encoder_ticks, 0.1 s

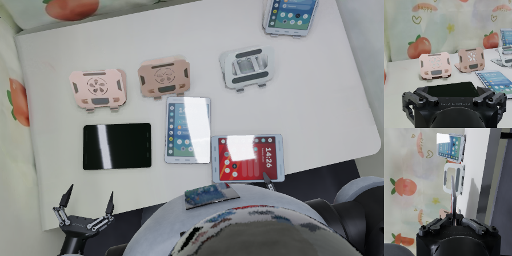R joints -126 71 11 82 101 17 -73, 97 -188 44, 99 15 3, 5 -7 -100, 7. L joints 155 -73 -52 -123 -22 -30 23, 164 265 140, 87 -36 -34, -38 -93 0, 102. Camera 99 23 1005, 18 -4 -98, -22 -98 0
614,2854,2171,2976,3194,2245,1213,7,3815,1220,1460,648,1793,1706,2312,102

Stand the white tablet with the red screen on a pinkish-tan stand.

627,2803,2158,3056,3125,2267,1280,0,3815,1220,1460,648,1793,1706,2312,102
